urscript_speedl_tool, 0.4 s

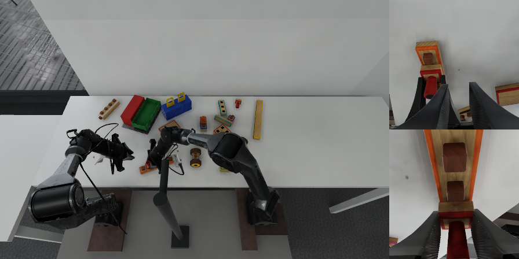R -191 847 366, -47 86 -18, 35 0 -94, 30. L -269 788 379, 44 88 18, -34 -2 94, 18. Camera 889, 0 84 54, 100 0 0

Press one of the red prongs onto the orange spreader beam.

speedl(in_tool([0.007, 0.004, 0.003, 0.00, 0.00, 0.00]), a=5) # right
rq_move(255) # right
speedl(in_tool([0.000, 0.000, 0.000, 0.00, 0.00, 0.00]), a=5) # left
rq_move(205) # left
